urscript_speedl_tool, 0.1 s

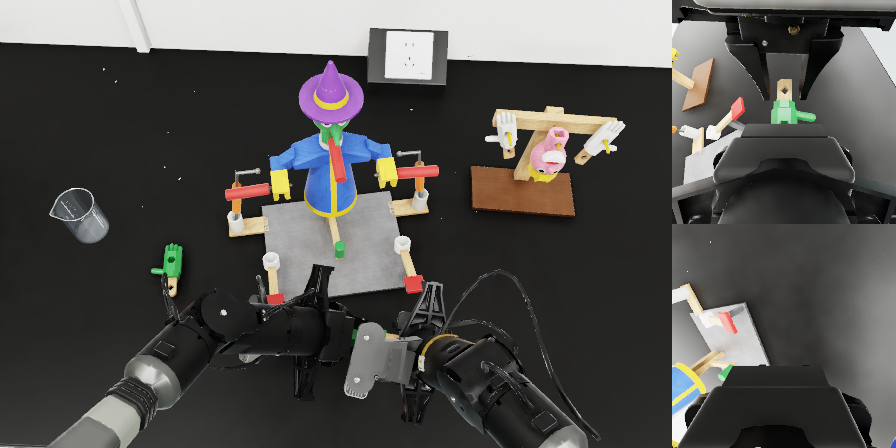R 91 717 227, -19 86 48, -15 45 -88, 33. L 32 725 241, 73 65 19, -15 42 -89, 25. Camera 824, 1 87 49, 100 -1 0

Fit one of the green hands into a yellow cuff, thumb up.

speedl(in_tool([0.003, -0.002, -0.071, 0.00, 0.00, 0.00]), a=5) # right
rq_move(152) # right
speedl(in_tool([-0.002, -0.004, 0.000, 0.00, 0.00, 0.00]), a=5) # left
rq_move(255) # left
